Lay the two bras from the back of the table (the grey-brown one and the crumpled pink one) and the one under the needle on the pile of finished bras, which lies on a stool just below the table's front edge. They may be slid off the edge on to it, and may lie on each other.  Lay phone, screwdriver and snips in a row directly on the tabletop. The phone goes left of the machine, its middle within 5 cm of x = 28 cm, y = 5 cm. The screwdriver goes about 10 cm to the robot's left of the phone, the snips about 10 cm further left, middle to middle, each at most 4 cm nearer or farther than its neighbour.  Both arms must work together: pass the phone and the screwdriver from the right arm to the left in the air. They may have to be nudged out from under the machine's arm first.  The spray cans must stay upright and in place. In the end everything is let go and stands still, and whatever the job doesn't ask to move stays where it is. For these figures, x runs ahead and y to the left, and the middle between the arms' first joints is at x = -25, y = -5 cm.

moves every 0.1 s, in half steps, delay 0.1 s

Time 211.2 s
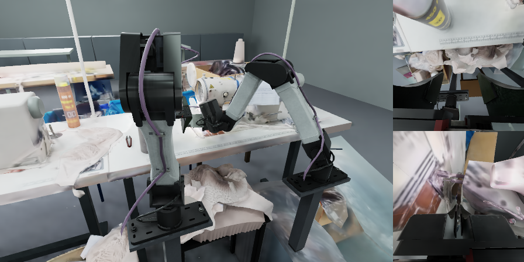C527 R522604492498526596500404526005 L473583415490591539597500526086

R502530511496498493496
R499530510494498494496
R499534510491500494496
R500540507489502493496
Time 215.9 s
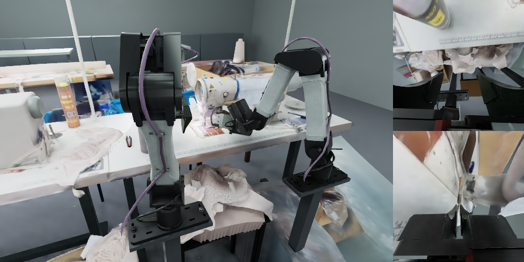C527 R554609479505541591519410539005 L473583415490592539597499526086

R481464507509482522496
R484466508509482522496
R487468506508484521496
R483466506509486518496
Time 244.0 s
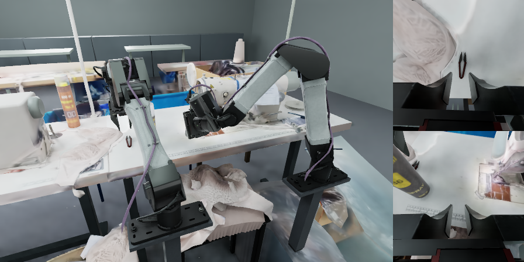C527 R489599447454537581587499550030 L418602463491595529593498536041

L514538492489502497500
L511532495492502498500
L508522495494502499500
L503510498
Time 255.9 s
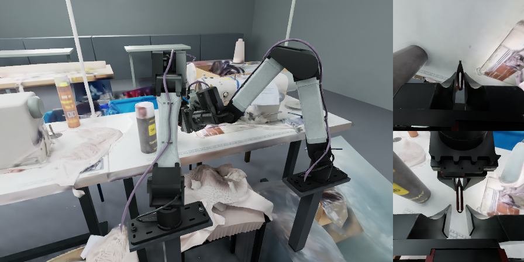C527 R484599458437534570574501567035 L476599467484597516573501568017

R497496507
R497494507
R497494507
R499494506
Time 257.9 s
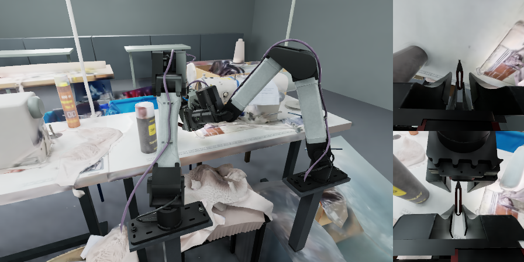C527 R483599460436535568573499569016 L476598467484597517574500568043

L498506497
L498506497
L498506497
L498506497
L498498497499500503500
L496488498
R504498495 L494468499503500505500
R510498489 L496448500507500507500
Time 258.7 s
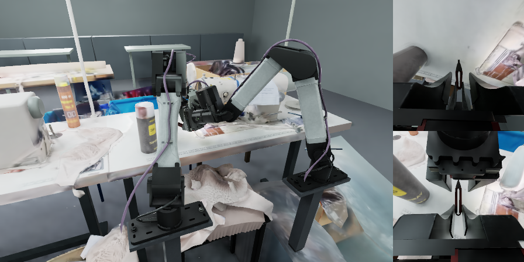C527 R483599460436535568573499569016 L476597468484597518574499568043

R525500472 L495446496505500508500
R544502458 L493446493504500510500
R568498455502506503490 L494456490501500509500
R578478466505514508490 L494468487501500509500
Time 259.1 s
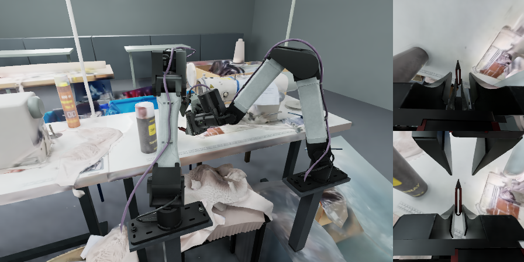C527 R488603455437539567572498569016 L476592470484596522574497568043

R584466495510522512490 L495482484498500508500
R588464513511528514490 L495486484498500508500
R594470522510530512490 L496486486497500507500
R568472519509524511490 L496486486497500507500
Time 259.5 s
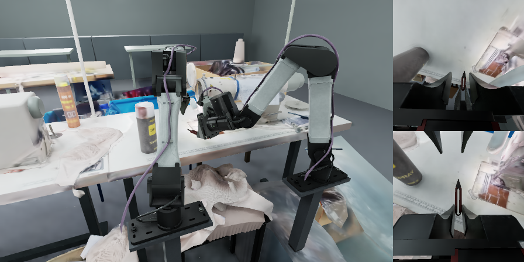C527 R500604451441539571576497565016 L476591470483596522574497567043

R573474525509526511490 L495486489
R578476527509528511490 L496486493
R598482528508532509490 L496486498
R603482532509532511490 L498486501
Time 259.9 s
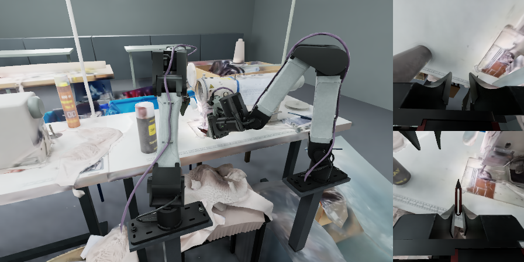C527 R509603453446538576581497559016 L475591468481596520574501567043

R601482536511530510490 L498490501
R595484535511526510490 L499494503
R592484537511522510490 L501498502
R590484538511520510490
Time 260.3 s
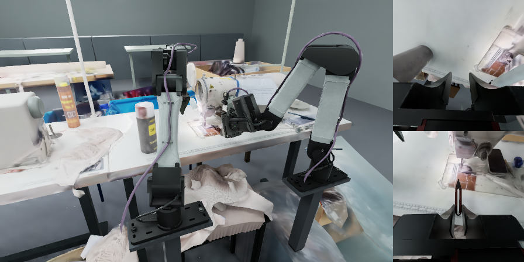C527 R526605458458536583589498546016 L475589468480596521574501568043

R577484537511516507490
R571486534511510507490
R567486531510506505490
R562486527510504505490
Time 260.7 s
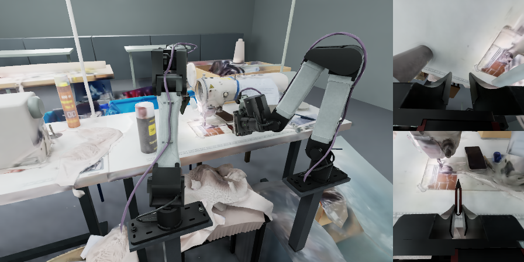C527 R540606464468535588594499534016 L475589468480596521574501568043

R553484524512502504490
R539484518512498504490
R535484514511498503490
R529486512511496503490
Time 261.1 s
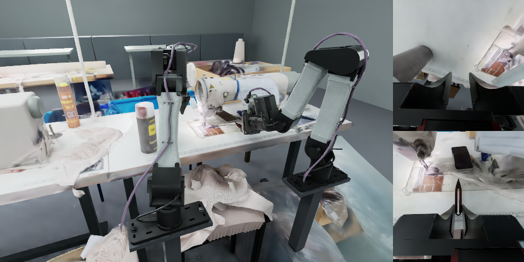C527 R548606469472534590596500530016 L475589468480596521574501568043

R524488508510496501490
R519490504509496499490
R515492502507496500490
R517496501506496499490
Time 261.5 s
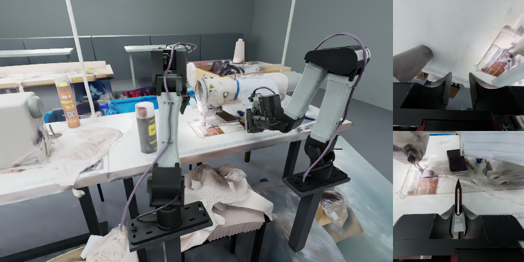C527 R553605471473531591596501528016 L475589468480596521574501568043

R520498502506498499490
R520498502506498499490
R515500498505496497490
R511498495505496497490
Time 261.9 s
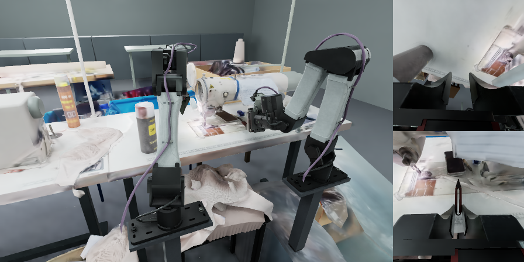C527 R555605473474531592596501527016 L475589468480596521574501568043

R506498494505496497490
R505498492505496497490
R506498494505496497490
R506498494505496497490
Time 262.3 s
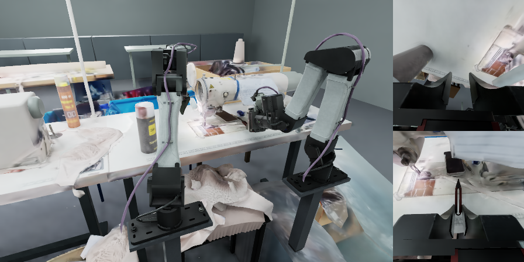C527 R555605473473530591596501528016 L475589468480596520574501568043

R506498494
R503496498
hold
hold
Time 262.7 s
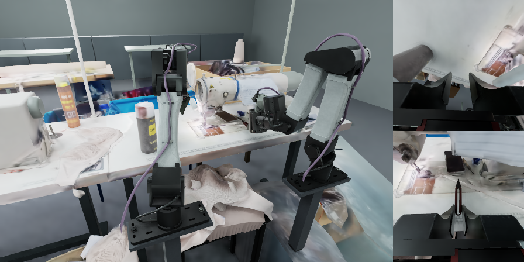C527 R556605472472529591596499529016 L475589468480596520574501568043

hold
hold
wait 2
R500502504500500493490
R501502509503498486490
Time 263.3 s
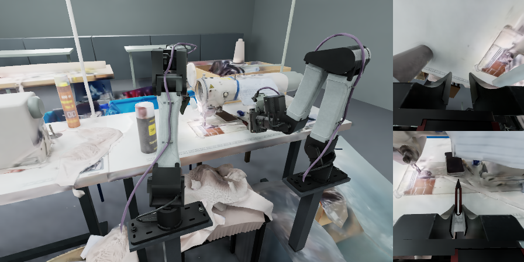C527 R556605472472529592596499529016 L475589468480596520574501568043

R502500518507496470490
R500500526511496458490
R499496536514494451490
R501494539515496445490
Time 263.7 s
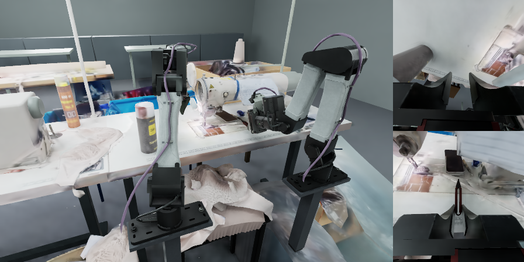C527 R556606474473530591593486533016 L475589468480596520574501568043

R503492538516496443490
R504492537518498442490
R506494536517498440490
R507494538518498439490
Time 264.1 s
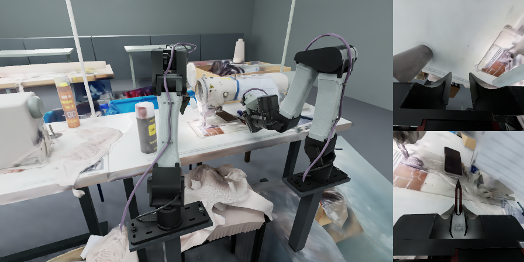C527 R556606478476530592585460536016 L475589468480596520574501568043

R506486539519498441490
R504482540521498442490
R502480541522498444490
R502482541522498444490
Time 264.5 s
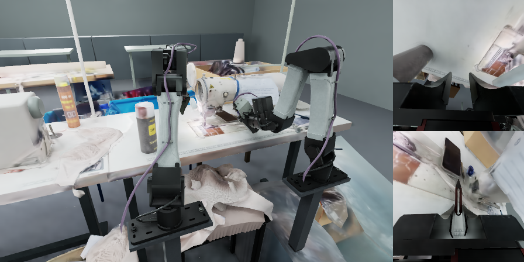C527 R557607482480531593570439536016 L475589468480596520574501568043

R501482539522498444490
R503482538523496443490
R500480538523496443490
R500480538523496443490
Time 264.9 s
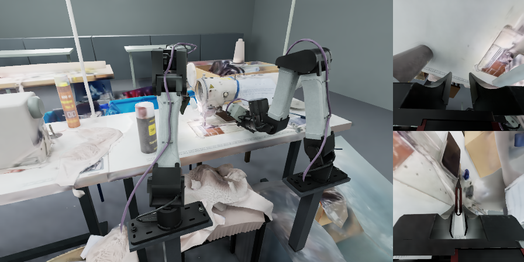C527 R558608488483529594546417533016 L475589468480596520574501568043

R501476539522498444490
R502476541522498444490
R503480543522498444490
R503484543521498442490
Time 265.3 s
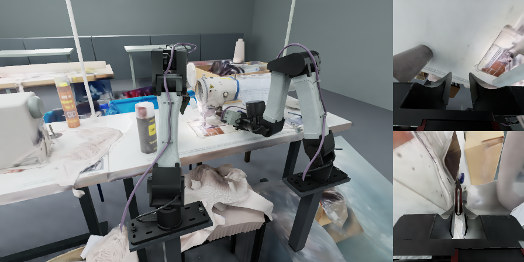C527 R557607492485525596523407528016 L475589468480596520574501568043

R510488557517504452490
R512486572513506464490
R509488579508508476490
R507496571502508485490
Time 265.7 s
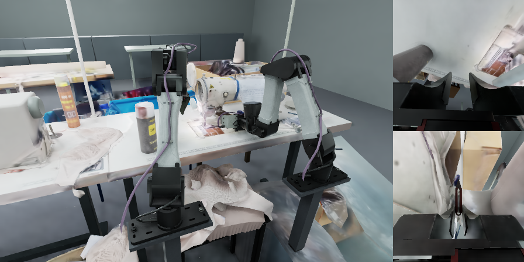C527 R557607499488521597499402521016 L475589468480596520574501568043

R502512556495506489490
R500526542491504489490
R499532536489502490490
R497528540489504490490
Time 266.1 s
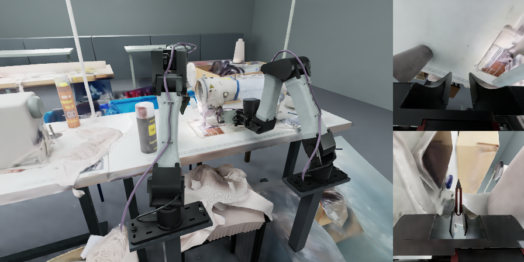C527 R559604508491517598497401517016 L475589468480596520574501568043

R493520535490506492490
R495512518494504494490
R498514508493504497490
R500518507492504498490
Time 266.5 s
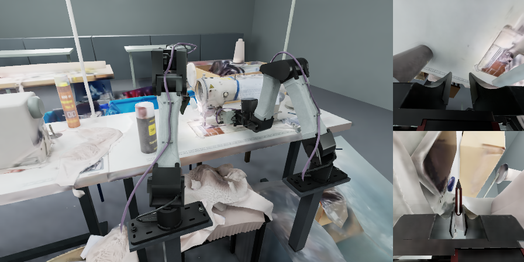C527 R558605512492519598494402519016 L475589468480596520574501568043

R500524507488504500490
R500526507488504500490
R501530506488504503490
R501532506486504504490
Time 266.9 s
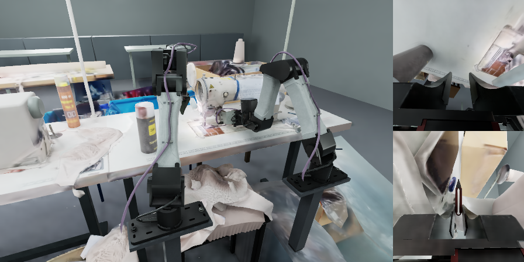C527 R558606512492521597493402520016 L475589468480596520574501568043

R501532506486504504490
R501530506486504504490
R499524506490502504490
R499520506490502504490
